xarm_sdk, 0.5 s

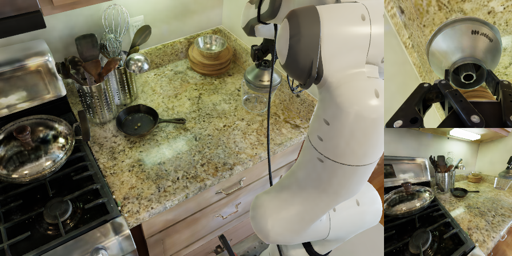R 538 -301 206, 26 -7 -96, 19 98 -2, 57. Camera -168 362 859, 61 -32 -72, -47 -88 0
arm.set_servo_cartesian([537.9, -300.6, 206.1, -179.0, 15.3, 169.1])
arm.set_gripper_position(549)

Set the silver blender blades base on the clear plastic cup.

arm.set_servo_cartesian([550.2, -304.2, 197.4, -179.8, 15.9, 169.9])
arm.set_gripper_position(155)
